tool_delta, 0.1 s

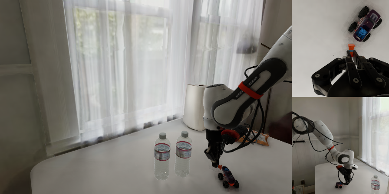R 303 494 632, 9 99 -10, -78 1 -63, 11. Camera 526, 0 29 96, 100 0 0

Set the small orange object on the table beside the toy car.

R503503500499500500489
